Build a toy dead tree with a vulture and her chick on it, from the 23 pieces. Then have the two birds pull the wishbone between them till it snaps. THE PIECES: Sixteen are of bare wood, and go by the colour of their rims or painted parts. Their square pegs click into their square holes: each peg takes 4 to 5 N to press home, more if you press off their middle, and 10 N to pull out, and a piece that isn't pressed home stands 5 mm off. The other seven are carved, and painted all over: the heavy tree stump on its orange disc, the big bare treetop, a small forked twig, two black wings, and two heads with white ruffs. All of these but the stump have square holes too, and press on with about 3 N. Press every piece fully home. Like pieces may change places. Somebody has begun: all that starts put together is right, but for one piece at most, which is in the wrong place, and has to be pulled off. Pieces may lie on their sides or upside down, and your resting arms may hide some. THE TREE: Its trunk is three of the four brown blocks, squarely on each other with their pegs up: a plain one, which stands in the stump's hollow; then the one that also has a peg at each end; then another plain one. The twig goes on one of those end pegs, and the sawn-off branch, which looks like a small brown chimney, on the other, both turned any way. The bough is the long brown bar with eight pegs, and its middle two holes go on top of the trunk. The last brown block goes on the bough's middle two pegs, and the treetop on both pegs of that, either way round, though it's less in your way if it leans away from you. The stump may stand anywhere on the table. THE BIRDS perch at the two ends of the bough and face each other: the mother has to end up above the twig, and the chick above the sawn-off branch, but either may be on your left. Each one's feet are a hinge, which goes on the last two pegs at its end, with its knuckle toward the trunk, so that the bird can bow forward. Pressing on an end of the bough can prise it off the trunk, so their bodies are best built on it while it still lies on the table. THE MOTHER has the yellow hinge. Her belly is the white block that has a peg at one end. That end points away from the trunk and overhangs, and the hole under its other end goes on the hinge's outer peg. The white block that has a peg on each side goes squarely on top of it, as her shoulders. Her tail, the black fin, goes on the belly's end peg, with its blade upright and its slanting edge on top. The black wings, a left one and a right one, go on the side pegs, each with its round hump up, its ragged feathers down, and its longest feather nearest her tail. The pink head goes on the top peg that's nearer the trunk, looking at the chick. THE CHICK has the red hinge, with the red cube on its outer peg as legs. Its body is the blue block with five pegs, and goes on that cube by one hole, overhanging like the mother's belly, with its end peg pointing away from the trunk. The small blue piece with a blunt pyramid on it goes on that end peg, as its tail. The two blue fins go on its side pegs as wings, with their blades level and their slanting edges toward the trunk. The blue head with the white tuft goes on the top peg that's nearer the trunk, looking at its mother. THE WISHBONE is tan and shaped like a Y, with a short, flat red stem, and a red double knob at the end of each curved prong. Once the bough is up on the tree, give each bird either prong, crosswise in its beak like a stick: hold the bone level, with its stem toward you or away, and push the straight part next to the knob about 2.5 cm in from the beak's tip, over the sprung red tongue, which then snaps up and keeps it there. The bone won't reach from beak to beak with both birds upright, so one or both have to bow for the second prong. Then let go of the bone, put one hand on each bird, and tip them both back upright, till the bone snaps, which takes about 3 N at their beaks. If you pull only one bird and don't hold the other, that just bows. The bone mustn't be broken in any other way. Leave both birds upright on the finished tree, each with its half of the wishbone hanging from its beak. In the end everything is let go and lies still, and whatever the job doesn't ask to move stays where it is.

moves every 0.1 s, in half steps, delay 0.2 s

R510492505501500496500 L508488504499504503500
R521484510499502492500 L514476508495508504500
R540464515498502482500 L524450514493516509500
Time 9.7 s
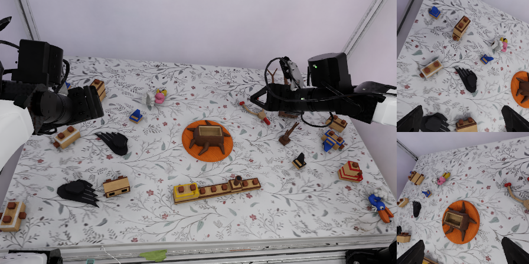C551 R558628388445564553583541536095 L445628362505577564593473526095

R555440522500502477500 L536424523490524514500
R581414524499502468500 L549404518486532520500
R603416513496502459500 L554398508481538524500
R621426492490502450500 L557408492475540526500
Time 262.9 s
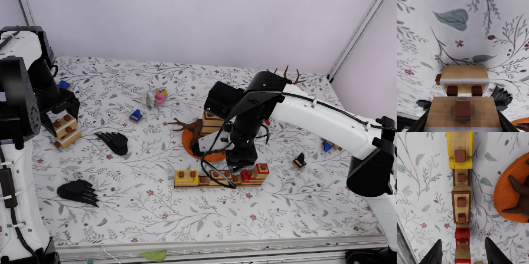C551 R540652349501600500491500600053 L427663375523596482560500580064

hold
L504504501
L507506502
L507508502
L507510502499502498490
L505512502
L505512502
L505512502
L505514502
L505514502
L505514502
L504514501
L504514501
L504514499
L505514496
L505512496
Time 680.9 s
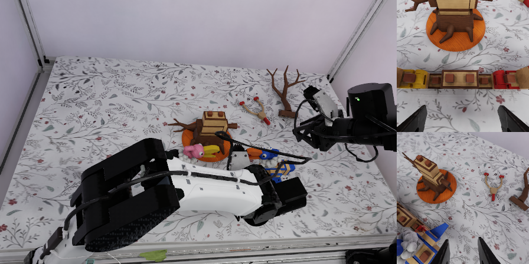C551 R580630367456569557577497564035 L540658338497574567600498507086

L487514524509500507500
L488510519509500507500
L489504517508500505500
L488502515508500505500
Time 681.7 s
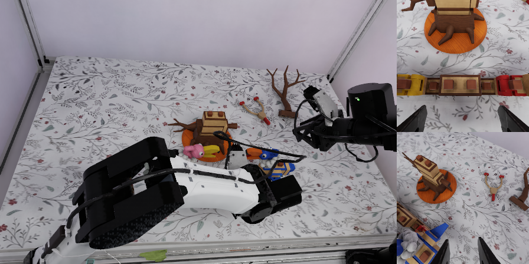C551 R580630367456569557577497564035 L539661341497573568600499507086

L496500506
hold
hold
hold
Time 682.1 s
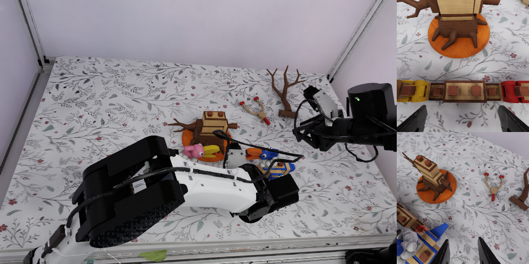C551 R580630367456569557577497564035 L538661343495571570600501507086

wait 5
L501512508
L500522517
L502524518
L499524522
L500520523
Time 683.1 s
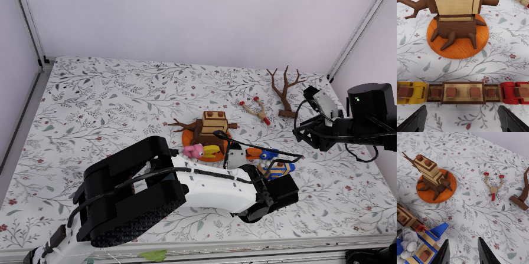C551 R580631367456569557577497564035 L538662343495570571600501506086

L501516521
L502516518
L501516515
L503516514
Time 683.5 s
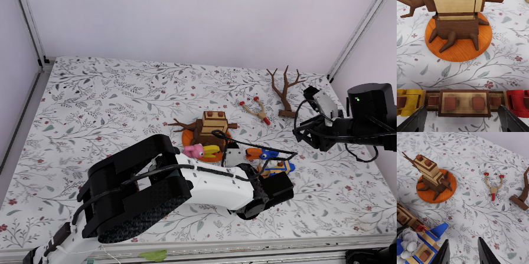C551 R580631367456569557577497564035 L537665346494570571600501507086

L501516515
L501516515
L502512510
L502508506
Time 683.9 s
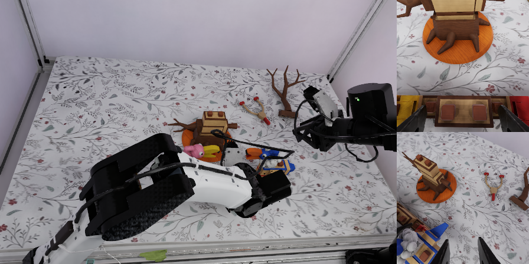C551 R580631367456569557577497564035 L537666348494570571600501507086

L503506501
L503506501
L503506501
L503506501
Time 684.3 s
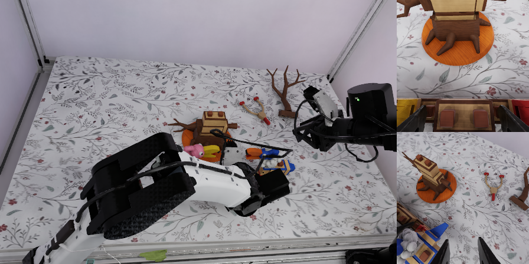C551 R580631367456569557577497564035 L537667349494570572600501507086

L503504501
L502504499
hold
L502502499497500499465
L502500499497500499465
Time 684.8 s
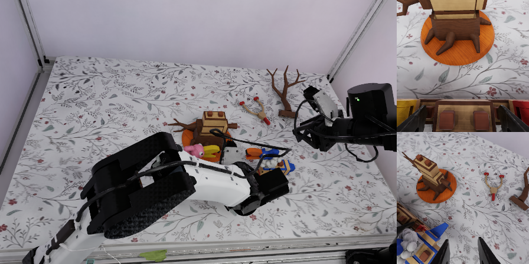C551 R580631367456569557577497564035 L537668349495570571600501507086

L502500499499500498478
L500498500499500498488
L500500500499500498488
L500500500499500498488
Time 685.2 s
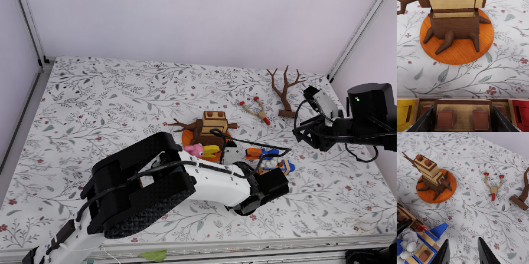C551 R580631367456569557577497564035 L537668349495571570600501506064

L500490500
L503478501
L501458497
L501438491499502498490
L485424471502510499490
L469412452506518500490
L468412459511518500490
L465414455516522498490
L472422457521524494490
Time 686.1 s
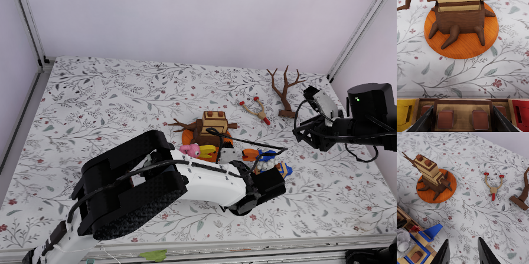C551 R580631367456569557577497564035 L533666345495574567600504503064

L478434468521520492490
L475436467521522492490
L480436469523524487490
L487440477522520485490
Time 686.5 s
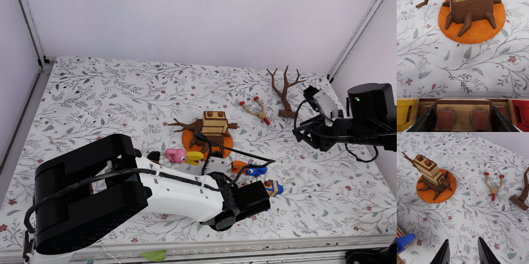C551 R580631367456569557577497564035 L524664336499574567599508492064

L487434471514524486490
L499426468505528485490
L512406470493526488490
L526390473481522490490
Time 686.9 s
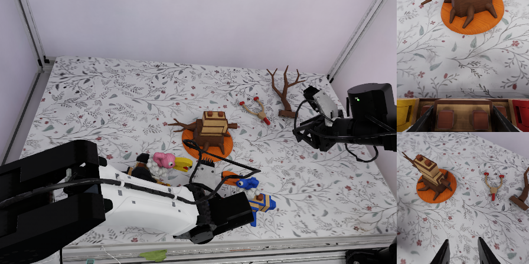C551 R580631367456569557577497564035 L517663330506574567598509482064

L541376485474514493490
L545368490470508494490
L527392499479504495490
L503404497475500501490
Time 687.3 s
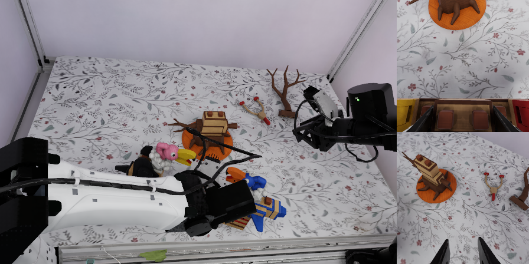C551 R580631367456569557577497564035 L520652325515582555596502471064

L483414495468498505490
L484426497474498505490
L475414507476494498490
L460414508473492495490
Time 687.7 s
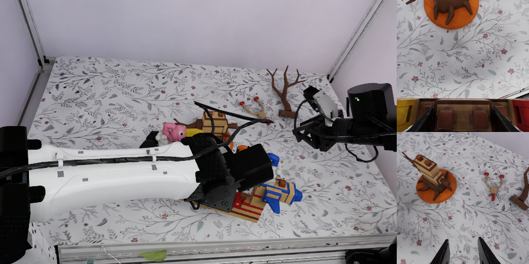C551 R580631367456569557577497564035 L522640325514590541596497473064

L464428507478494497490
R491496499504500499500 L453434522480490492490
R480494499508498499500 L445446524480490492490
R480492497508498499500 L457456516485494493490
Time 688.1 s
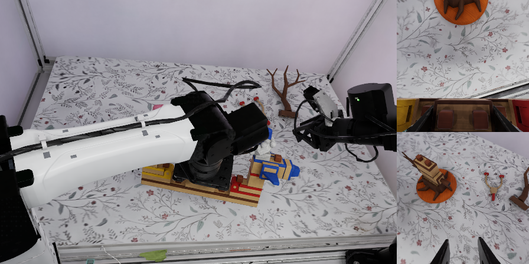C551 R580631367456569557577497564035 L517632328512595528598493481064

R463486499515496499500 L452456531491492488490
R451480501522494501500 L451462535496492484490
R455480504520496501500 L465464526499496485490
R441476502525496504500 L454464538503492486490
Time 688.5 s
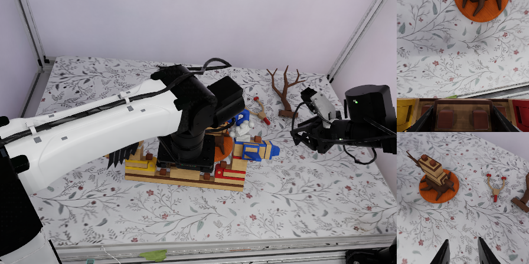C551 R578630365455568558575494566035 L508631332511598517599491490064

R429474498531496504500 L452464543506492487490
R439476501527498503500 L465464532509496488490
R431486493530496506500 L468458548512494493490
R431494491532498507500 L479452559518496498490
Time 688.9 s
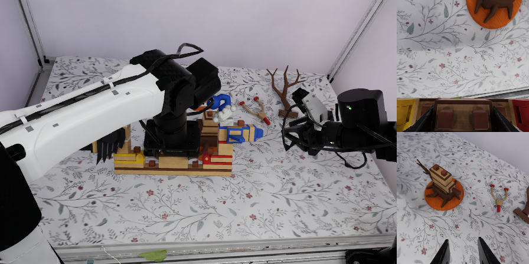C551 R569628363452562562572488568035 L501631339513598514599487499064

R445496495528500507500 L491450550518500498490
R439504484529498511500 L500442570524498502490
R440506482531500514500 L505440583527496509490
R453502487528502511500 L506444570527498509490
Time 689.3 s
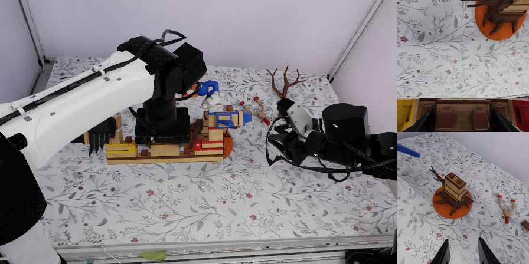C551 R560630359448555565569482570035 L497629345513598515599487503064

R449512478526500514500 L515442575530500512490
R452514475528500518500 L518440572532500518490
R466510483525502516500 L516440562531500514490
R469526479523502515500 L529438568536500517490
